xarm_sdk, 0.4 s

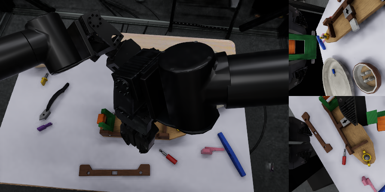R 281 49 187, -27 2 -96, -51 -85 12, 5. L 440 -1 181, -31 -73 -61, 90 -43 5, 55. Camera 155 21 759, 41 3 -91, 7 -100 0
right.set_servo_cartesian([281.2, 49.0, 186.7, 172.9, 13.9, -32.5])
right.set_gripper_position(54)
left.set_servo_cartesian([440.2, -1.2, 181.0, 174.9, 52.5, 60.7])
left.set_gripper_position(570)

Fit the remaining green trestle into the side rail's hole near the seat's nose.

right.set_servo_cartesian([287.9, 44.9, 206.2, 170.5, 16.0, -45.2])
right.set_gripper_position(50)
left.set_servo_cartesian([440.4, -2.2, 182.0, 174.6, 52.6, 60.4])
left.set_gripper_position(146)
